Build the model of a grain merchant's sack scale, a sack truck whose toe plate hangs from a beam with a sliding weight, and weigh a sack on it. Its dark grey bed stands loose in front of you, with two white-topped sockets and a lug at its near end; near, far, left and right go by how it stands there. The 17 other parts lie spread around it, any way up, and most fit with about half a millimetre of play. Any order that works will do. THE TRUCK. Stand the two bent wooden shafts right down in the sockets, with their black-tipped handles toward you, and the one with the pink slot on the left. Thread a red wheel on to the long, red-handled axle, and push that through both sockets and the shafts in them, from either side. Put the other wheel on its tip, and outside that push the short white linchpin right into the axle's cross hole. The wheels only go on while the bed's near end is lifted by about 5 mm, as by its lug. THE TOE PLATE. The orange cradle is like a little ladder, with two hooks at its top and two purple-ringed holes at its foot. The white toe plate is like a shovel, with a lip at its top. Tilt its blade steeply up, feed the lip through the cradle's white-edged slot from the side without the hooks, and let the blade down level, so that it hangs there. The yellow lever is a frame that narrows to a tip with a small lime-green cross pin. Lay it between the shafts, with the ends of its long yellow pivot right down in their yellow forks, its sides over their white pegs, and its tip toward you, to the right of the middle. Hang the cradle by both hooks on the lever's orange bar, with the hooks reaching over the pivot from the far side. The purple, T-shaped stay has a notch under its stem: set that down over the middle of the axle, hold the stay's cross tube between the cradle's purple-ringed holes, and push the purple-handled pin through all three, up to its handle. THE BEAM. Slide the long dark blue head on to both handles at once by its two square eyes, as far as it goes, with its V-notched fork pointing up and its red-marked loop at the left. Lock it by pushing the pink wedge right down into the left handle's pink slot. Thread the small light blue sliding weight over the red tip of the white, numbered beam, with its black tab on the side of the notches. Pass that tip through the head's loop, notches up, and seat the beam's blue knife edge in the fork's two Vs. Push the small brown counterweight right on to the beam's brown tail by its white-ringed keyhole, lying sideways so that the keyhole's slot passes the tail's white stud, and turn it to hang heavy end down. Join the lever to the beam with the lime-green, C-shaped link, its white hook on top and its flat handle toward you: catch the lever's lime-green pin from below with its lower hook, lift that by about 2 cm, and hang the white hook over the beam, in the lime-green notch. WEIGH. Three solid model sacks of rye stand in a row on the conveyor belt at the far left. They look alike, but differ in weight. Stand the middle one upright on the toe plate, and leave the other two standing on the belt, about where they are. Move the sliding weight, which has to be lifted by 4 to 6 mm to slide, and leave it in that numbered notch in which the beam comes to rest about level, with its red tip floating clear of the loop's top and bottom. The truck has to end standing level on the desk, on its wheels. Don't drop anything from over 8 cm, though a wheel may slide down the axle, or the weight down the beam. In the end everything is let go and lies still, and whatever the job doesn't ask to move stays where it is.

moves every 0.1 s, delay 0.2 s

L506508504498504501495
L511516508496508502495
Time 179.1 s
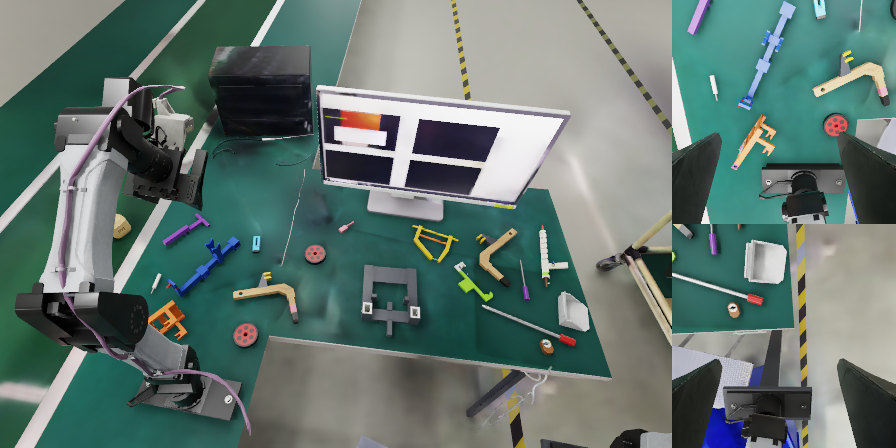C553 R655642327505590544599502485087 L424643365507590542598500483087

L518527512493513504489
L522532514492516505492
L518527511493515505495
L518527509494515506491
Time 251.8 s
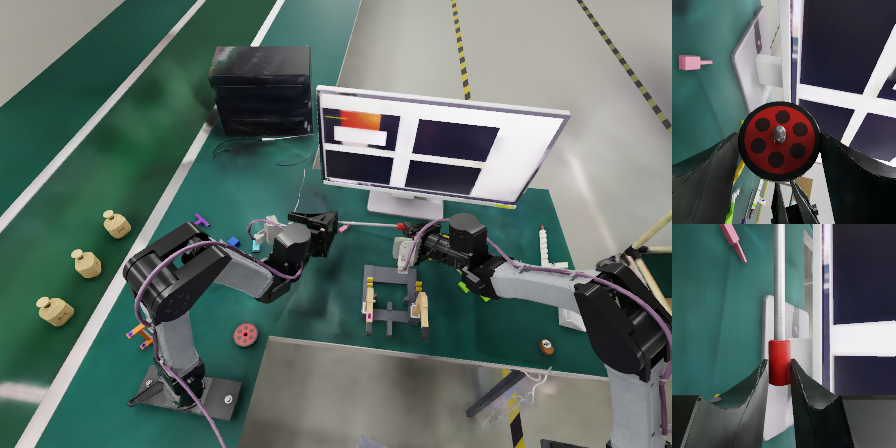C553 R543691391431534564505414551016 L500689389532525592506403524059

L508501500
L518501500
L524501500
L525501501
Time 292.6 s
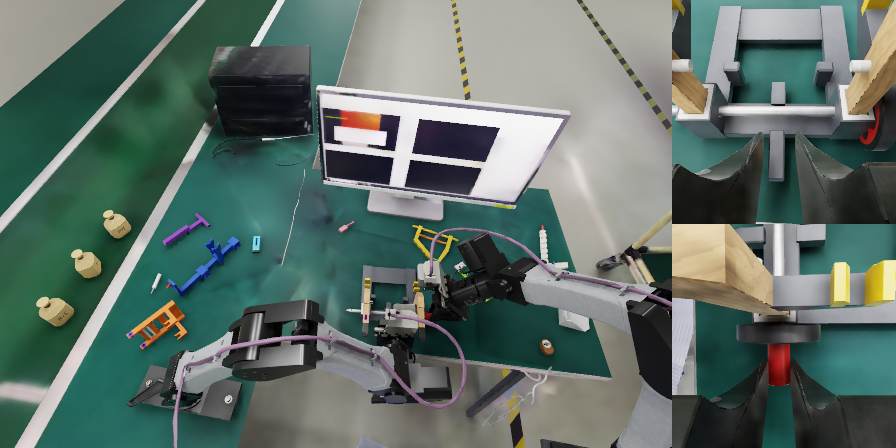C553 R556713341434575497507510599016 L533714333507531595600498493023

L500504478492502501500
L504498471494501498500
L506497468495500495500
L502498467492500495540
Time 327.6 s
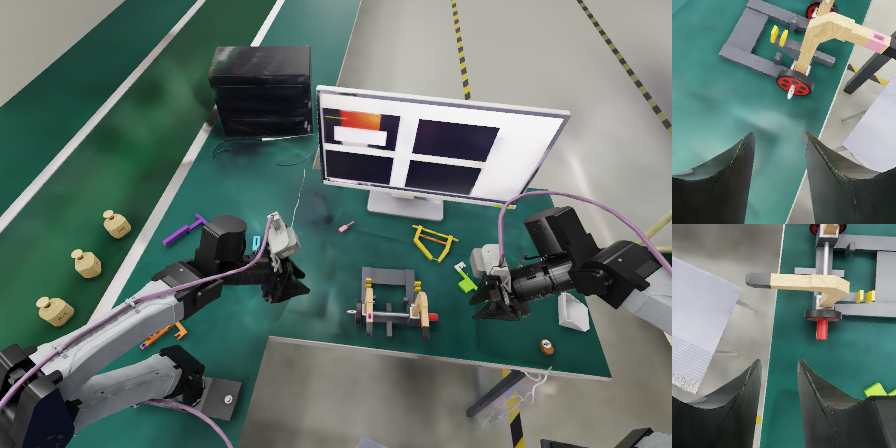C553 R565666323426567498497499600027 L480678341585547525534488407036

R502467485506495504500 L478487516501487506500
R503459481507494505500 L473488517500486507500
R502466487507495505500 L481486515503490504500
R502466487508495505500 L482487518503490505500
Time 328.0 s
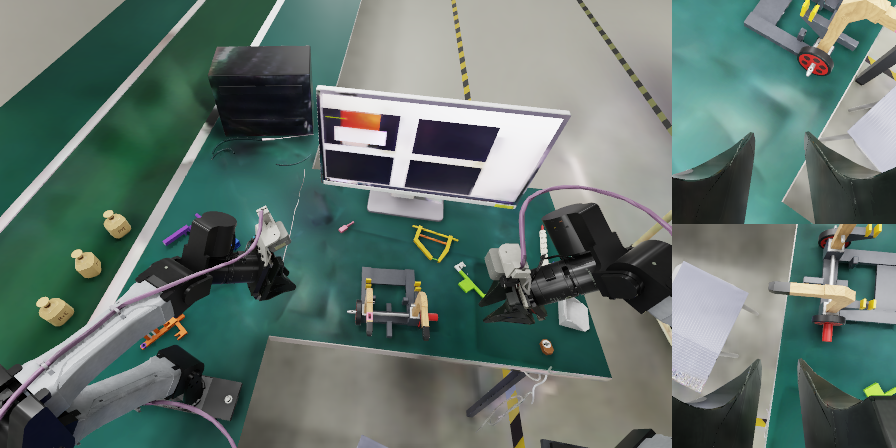C553 R566656318424565498494497600027 L473678343577554533547487413036

R503468484506495504500 L479491520502489507500
R505462480507495504500 L474493524500487509500
R503468486507496504500 L481495520501491507500
R504469485507496504500 L480497523501491507500
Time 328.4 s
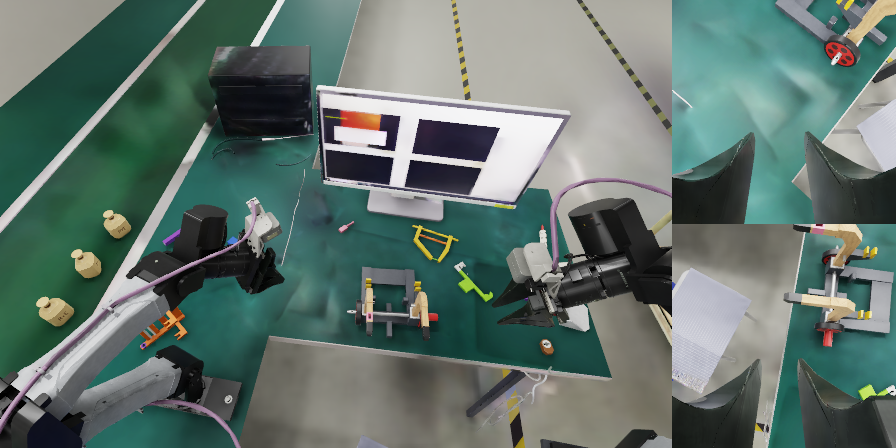C553 R567646312422563498491493599027 L467677346569560540558488419036

R506470482505495503500 L476499526499490508500
R507467479506495504500 L473501529498488509500
R507467480507495505500 L469503531497488510500
R508471481507495505500 L466504531496488511500
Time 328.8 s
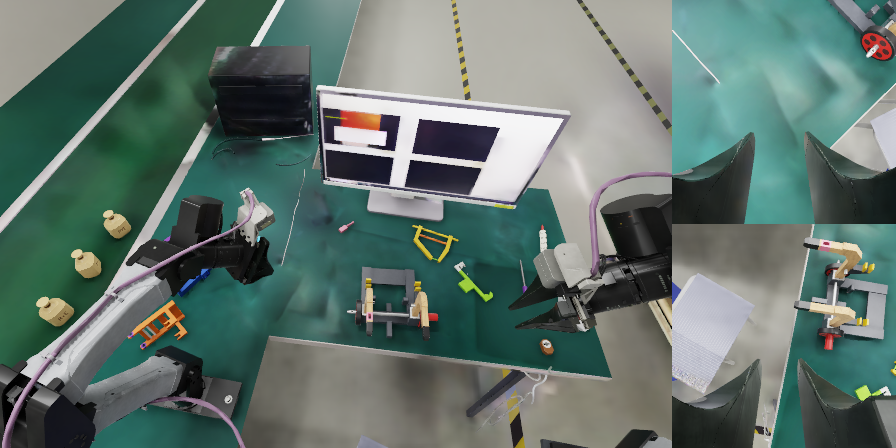C553 R569636307420560498489489599027 L460679352559568544567489427036

R506477484506496503500 L467504530497489511500
R503486491504497502500 L466505529497489511500
R501493496503497501500 L463507527496489510500
L462508526495489510500
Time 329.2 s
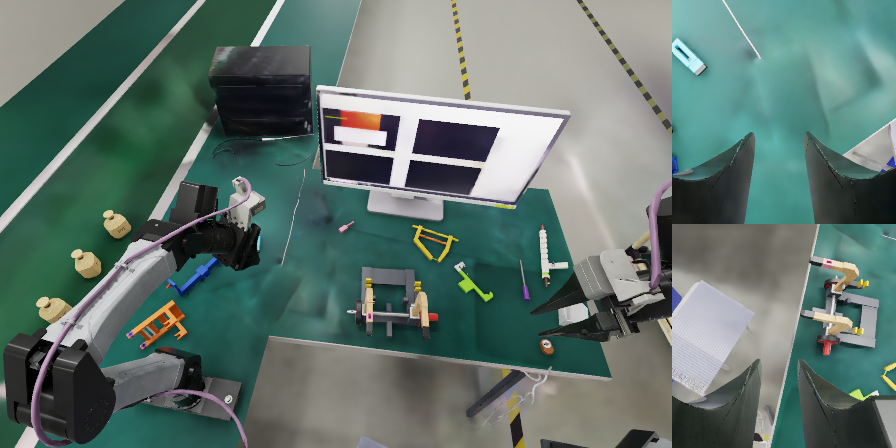C553 R571628301418557498487484598027 L451682360545577545578491438036

L461509523494490510500
R499499502 L460508522494490510500
R499499502 L458509521493490510500
L457510519493491510500
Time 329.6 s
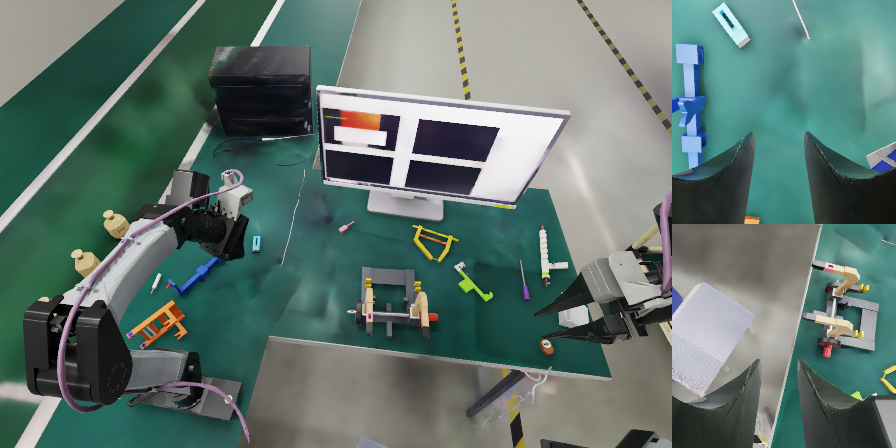C553 R571627300418557497486484598027 L439686366532585542586492450036

L455511516492491510500
R499502502 L455512514492491510500
R499502501 L467507512495494508500
L467508509495495507500
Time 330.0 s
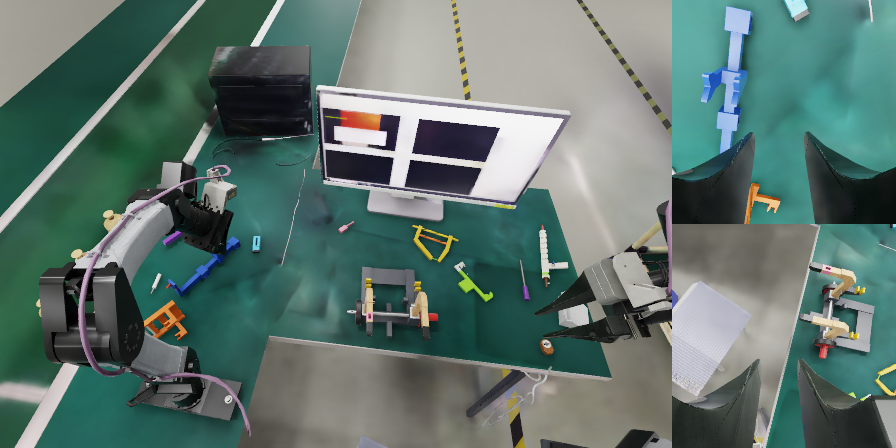C553 R571627300417556497485482597027 L426691370520592534592494461036

L463509507493494507500
L456513507491493507500
L466509506493495506500
L466509504493496506500
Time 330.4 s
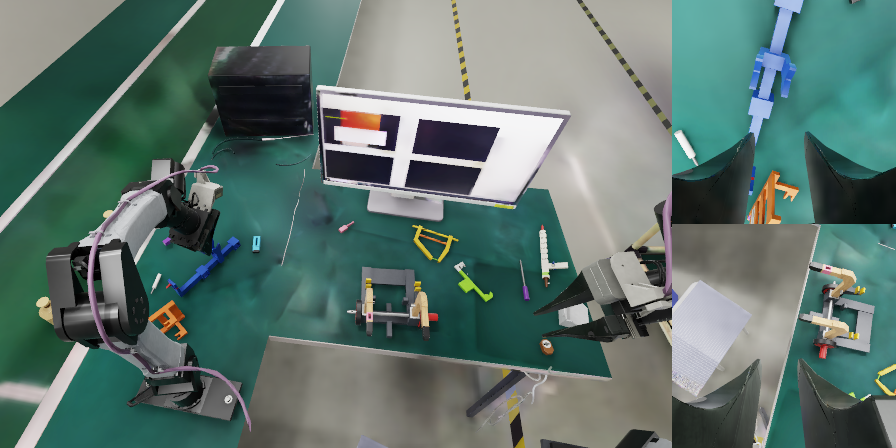C553 R571627301418557497484482597027 L416695371512596526595496470036

L464510502492495506500
L457515501490493506500
L465512500492495505500
L466512498492496505500
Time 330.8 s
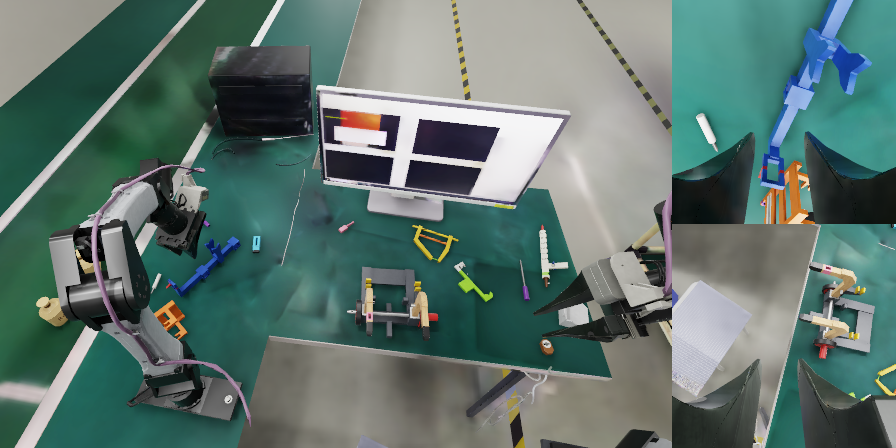C553 R570627300418557497484482597027 L406699370507598517597497477036

L466510497492496504500
L465512496492496504500
L469511496493497504500
L478507499495499503500
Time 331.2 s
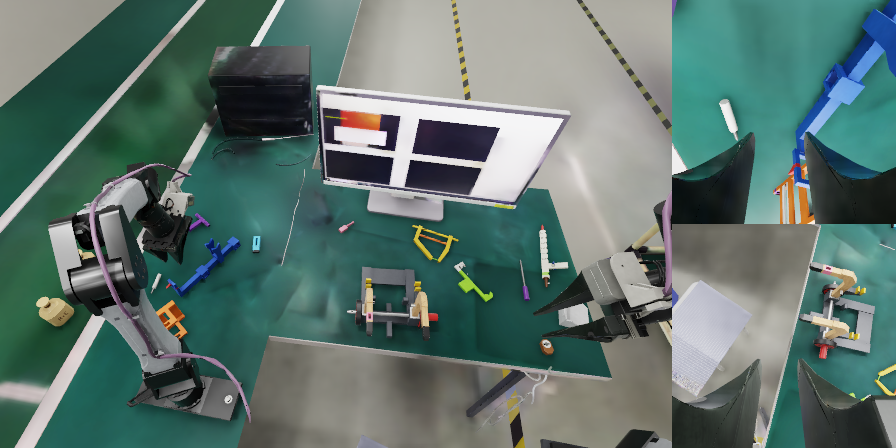C553 R570627300418557497484482597027 L397703369504600508599497485036

L481505500496499503500
L483505500496499502500
L483505499496499502500
L484505499497500502500
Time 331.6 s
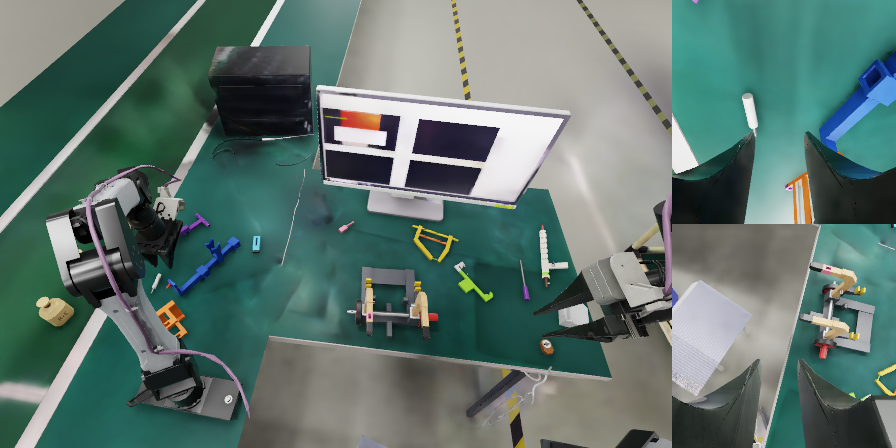C553 R570627300418557497484482597027 L392706368503600503599498487036

L485504499497500502500
L486504500497500502500
L487504500497500502500
L487504500497500502500
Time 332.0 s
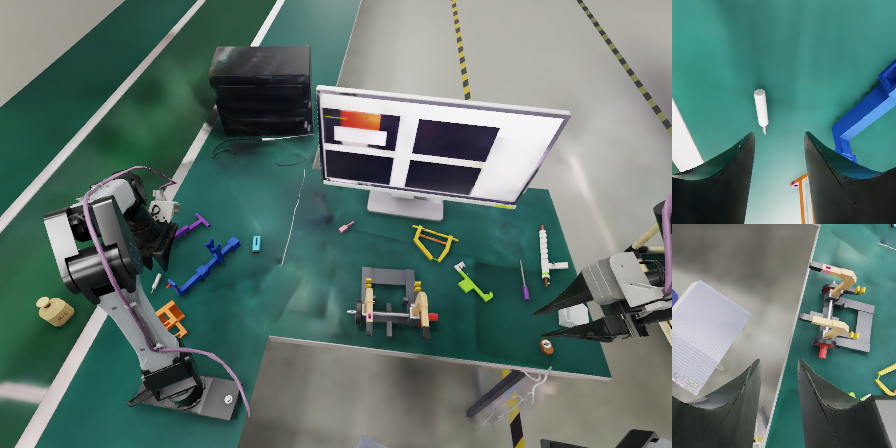C553 R571627301418557497484482597027 L389707366502600500599498489036

L489503501
L491502502
L493501502
L494500503
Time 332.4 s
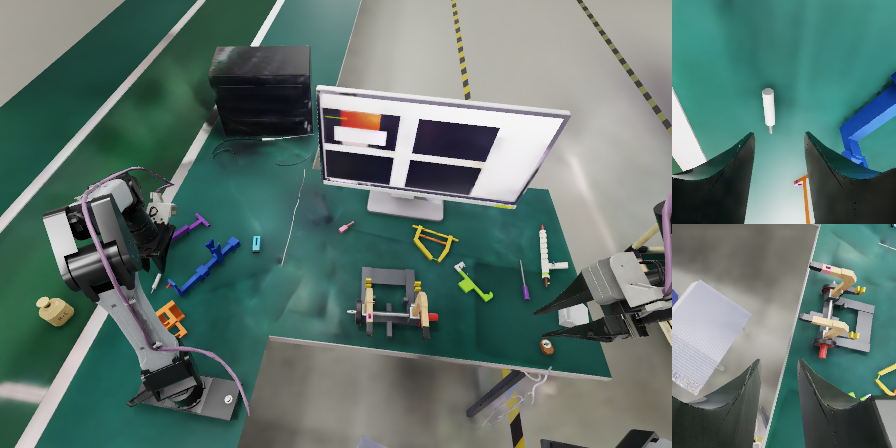C553 R571627301418557497484482597027 L387708366502600498599498490036

L494501503
L494501503
L495501502
L497500501
L498500501
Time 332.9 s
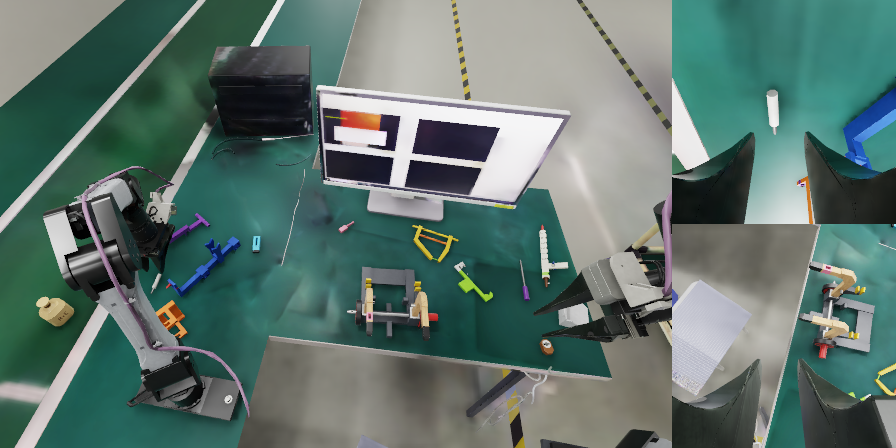C553 R571627301418557497484482597027 L387708366501600498599499490036

hold
hold
hold
hold
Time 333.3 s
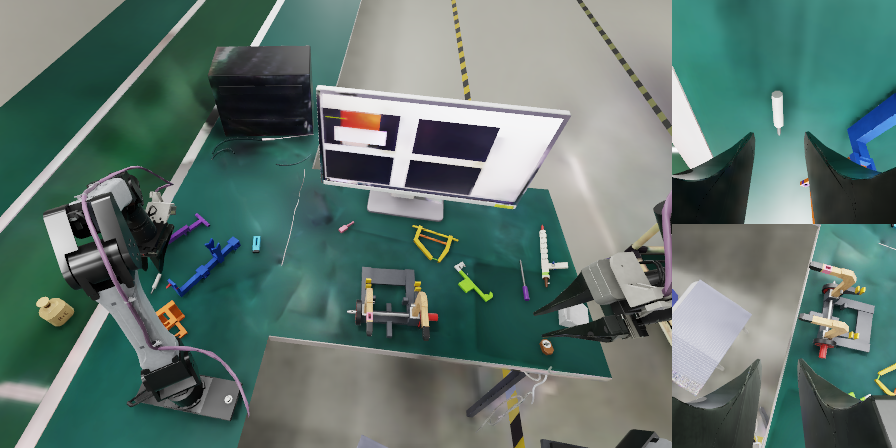C553 R571627301418557497484482597027 L386708367500600498599499489036

hold
L500505497
L499511494
L499516490
L502519487498499498500
L503516488497500498500
L503515490
L503514490
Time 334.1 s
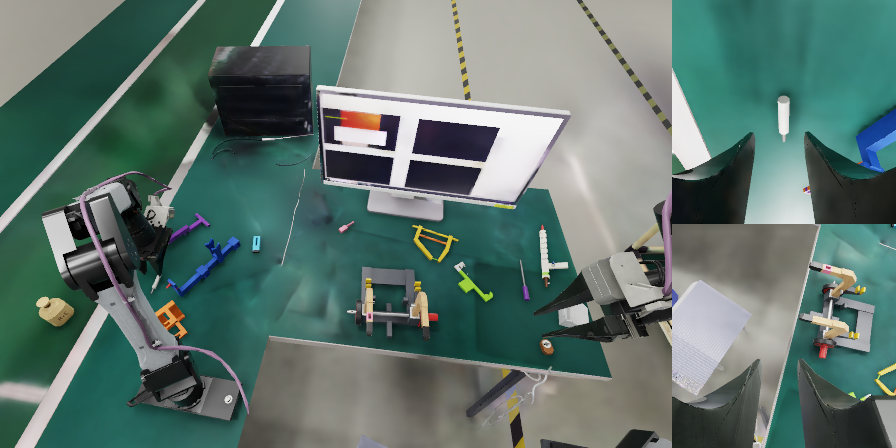C553 R571627301418557497484482597027 L384711365500600498600500490036

L504513490
L504513490
L504514491
L504513491
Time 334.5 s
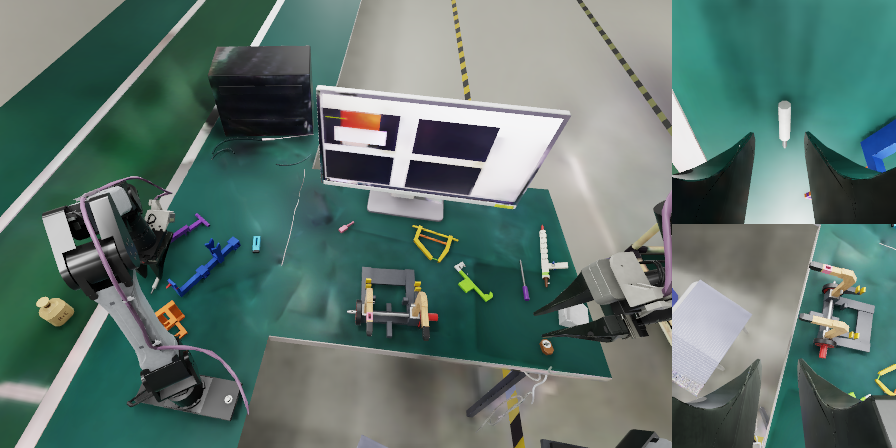C553 R571627301418557497485482597027 L384714365500600498599500490036

L504511491
L504508492
L504507493
L504507493
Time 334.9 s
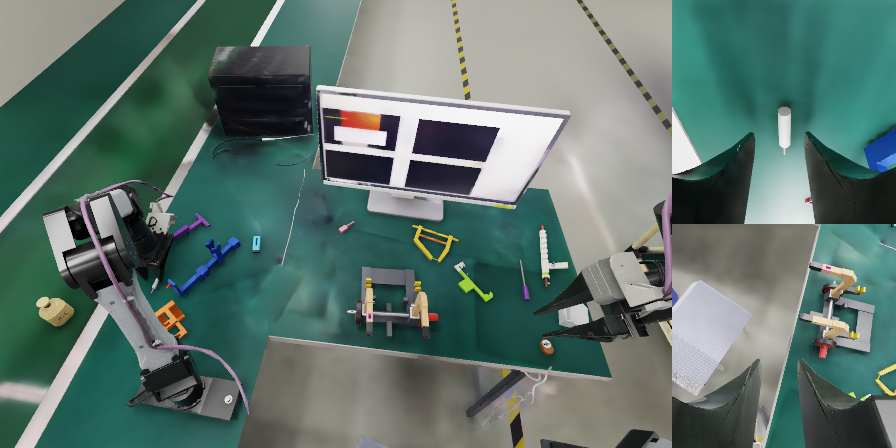C553 R571627301418557497485482597027 L384715364500600498599499490036

L504507493
L504505495
L502502497
hold
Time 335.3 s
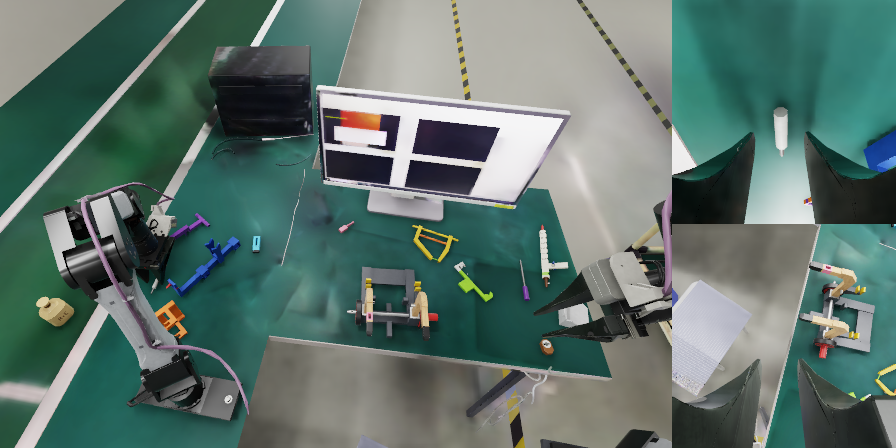C553 R571627301418557497485482597027 L385717362501600496599499490036

hold
hold
hold
L500499501500500500464
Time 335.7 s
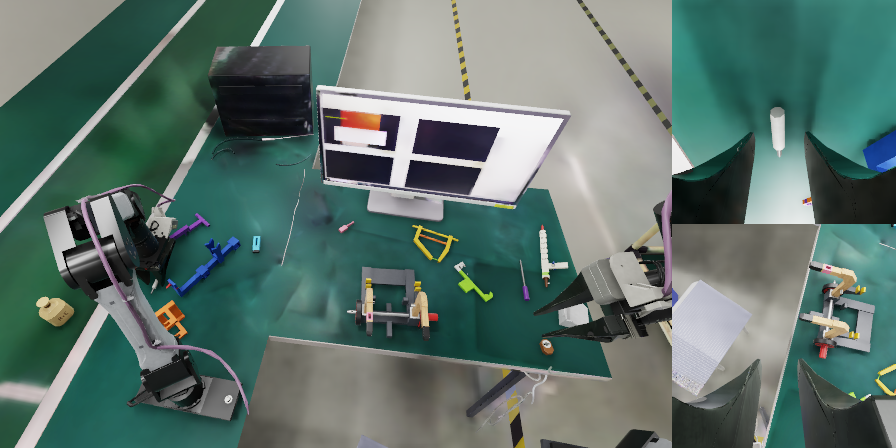C553 R571627301418557497484482597027 L385717362501600496599498490036

L500499501500500500464
L500499501500500500485
L500499501500500500494
L500499501500500500494
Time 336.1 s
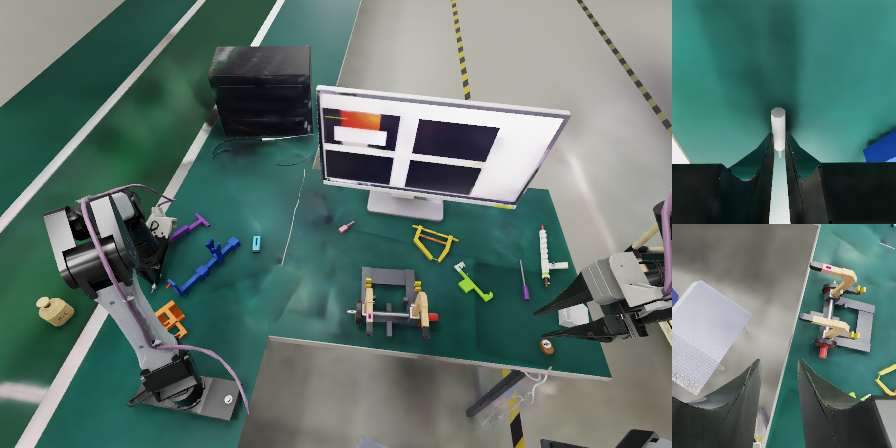C553 R571627301418557497484482597027 L385717362501600496599498490008

L500499501500500500493
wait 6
L499499502
hold
L499500502
hold
hold
hold
hold
L500489500
L501479499
L506463498501502501493
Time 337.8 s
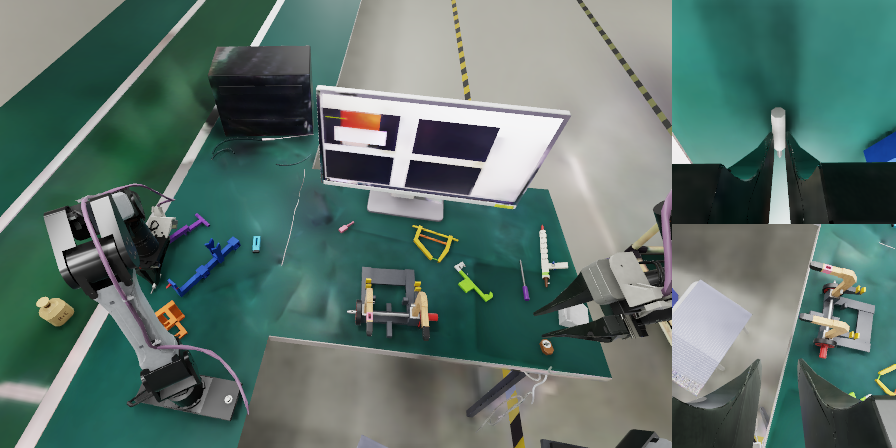C553 R571627301418557497484482597027 L385716362501600495599498490008

L512450498503504501493
L519440495505506503493
L526437494507509503493
L535445488506512503493
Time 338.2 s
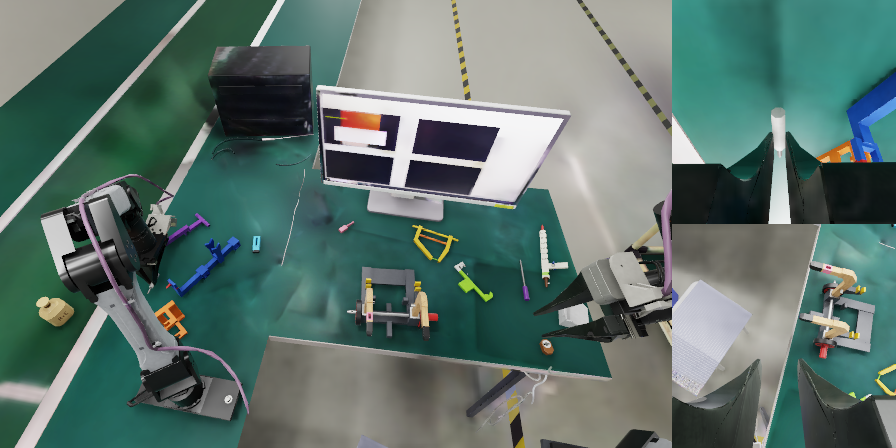C553 R571627301418557497484482597027 L388705359503599490599496487008

L540453486506515502493
L542474490505518502493
L544493492503519501493
L535505492500515500493
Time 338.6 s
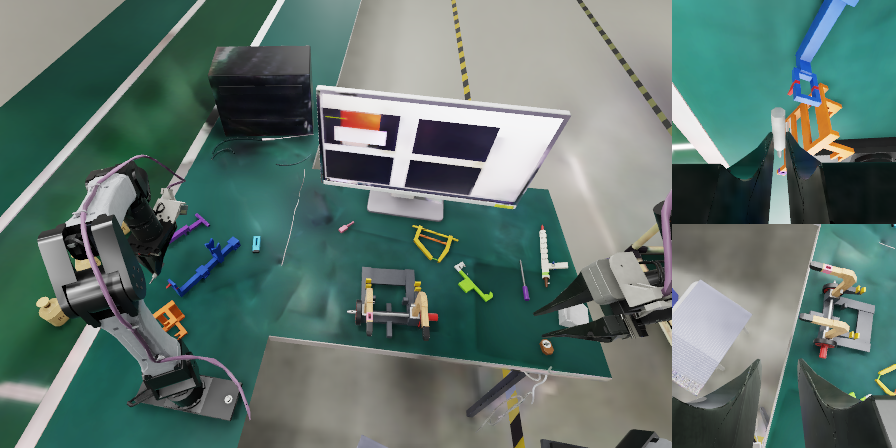C553 R571627301418557497484482597027 L400689355500600496596499472008

L531514494499515500493
L530518498501515500493
L531519498501515500493
L531520496501515500493
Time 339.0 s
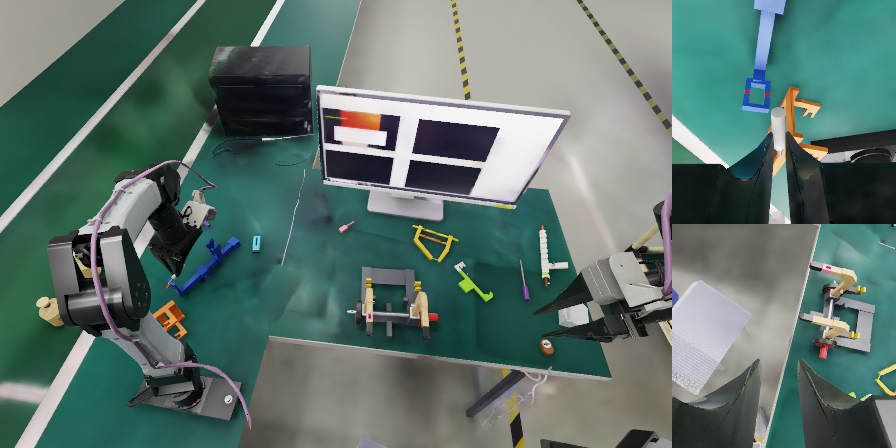C553 R571627301418557497484482597027 L412693355499600495590498456008

L532523495501516500493
L531524493500516500493
L527523491499514500493
L523522490499512500493
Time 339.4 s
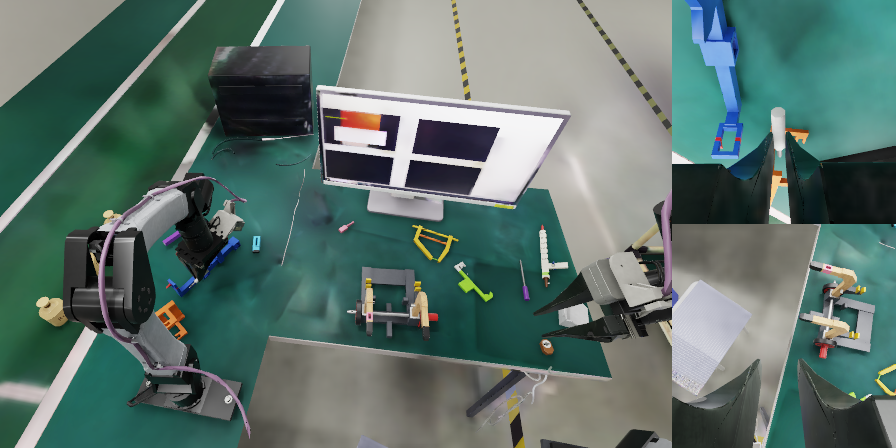C553 R571627301418557497484482597027 L421699356498600497582499442008

L519522489498511500493
L515520488498509500493
L509515489498506500493
L505514490498504500493
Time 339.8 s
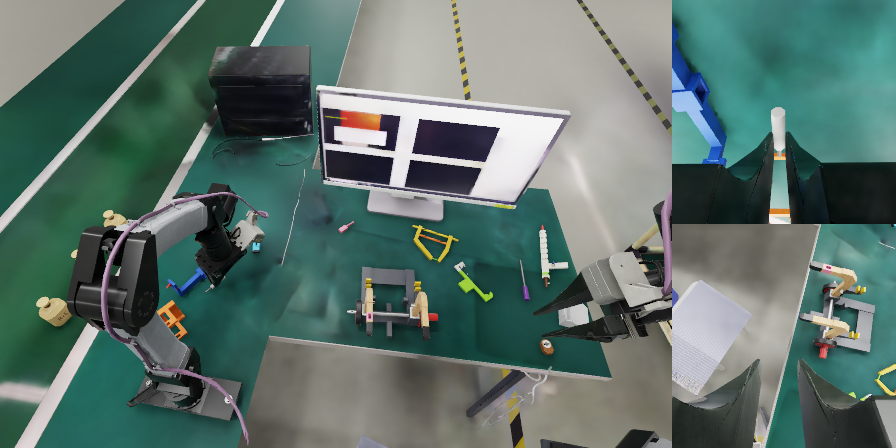C553 R571627301418557497484482597027 L429706355498600498573500431008

L503514491498503500493
L503515490497503501493
L502515490497503501493
L502514491498503500493
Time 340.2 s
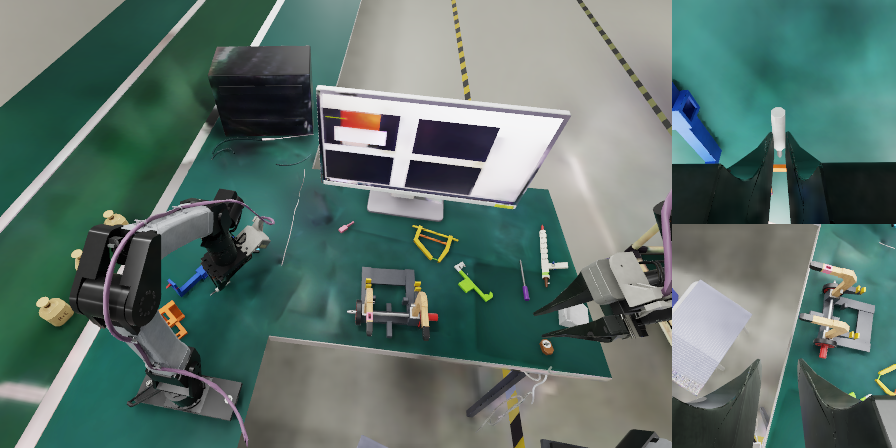C553 R571627301418557497484482597027 L430709355498600498571500430008

L501514491498502500493
L502513491498502500493
L501511491497502501493
L501508491497502501493
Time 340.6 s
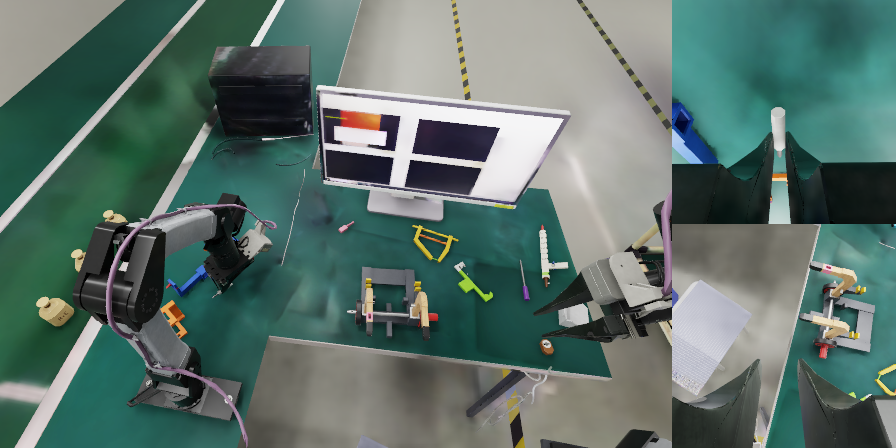C553 R571627301418557497484482597027 L430712355498600499571500429008

L500506491
L500505492
L500504492
L500504492
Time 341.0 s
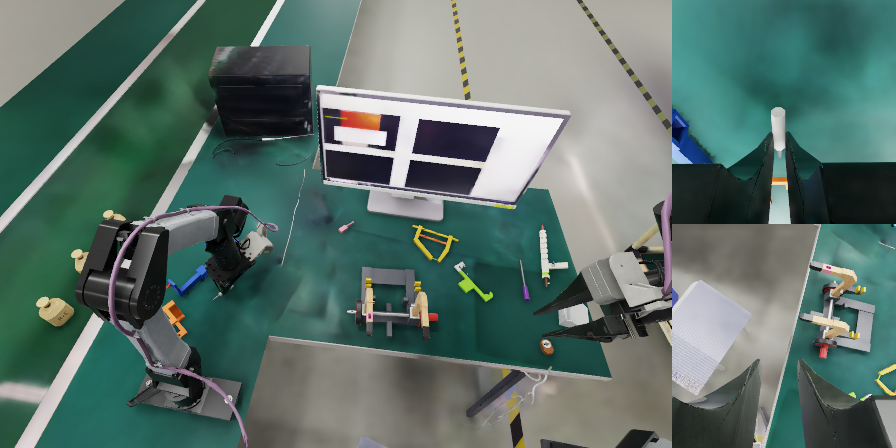C553 R571627301418557497484482597027 L431713354498600497570500429008

L500503494
L500502496
hold
hold
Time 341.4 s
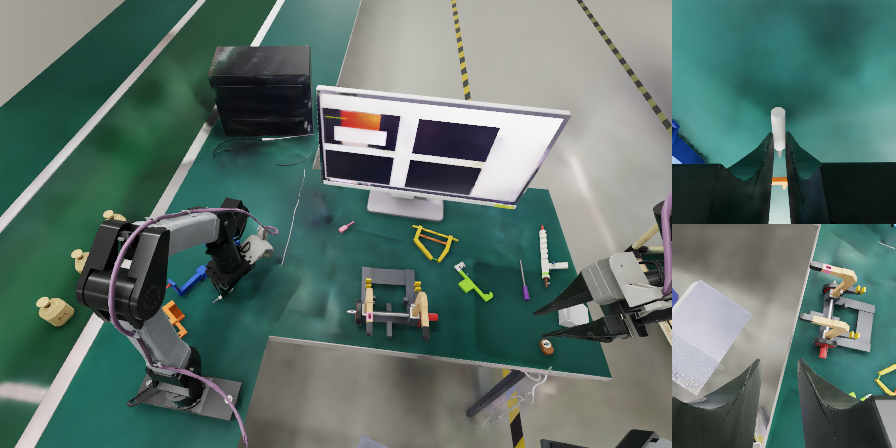C553 R571627301418557497484482597027 L430714353498600495570498428008

hold
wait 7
L500502501
L500505501501499499493
L499506500
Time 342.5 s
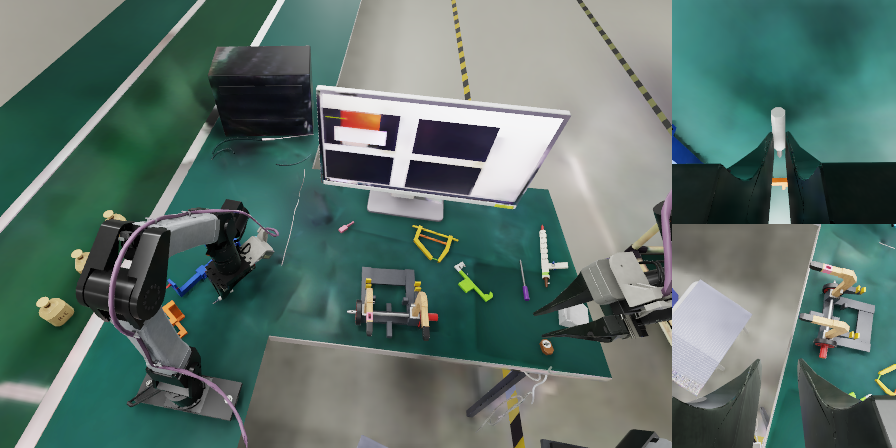C553 R571627301418557497484482597027 L431714352498600496569499428008

L499506499
L498506499
L499505499
L498504498
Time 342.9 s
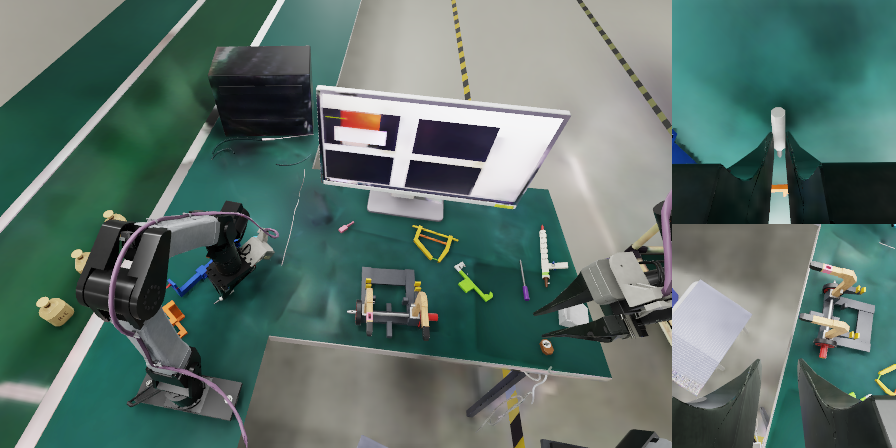C553 R571627301418557497484482597027 L431716353498600498569500428008

L498503498
L498503498
L499503498
L499503499
L499503499
L499502499
L500502499
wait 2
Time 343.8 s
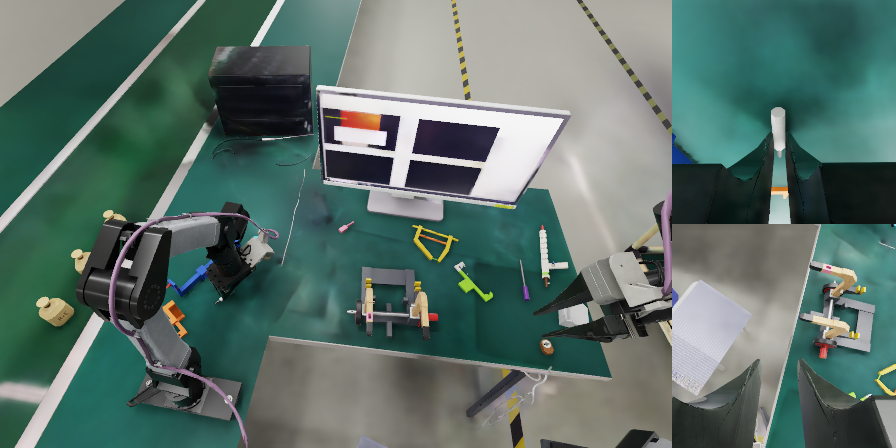C553 R571627301418557497484482597027 L431716353498600497569499428008

hold
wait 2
L500500501500500500514
L500500501500500500514
L500500501500500500511
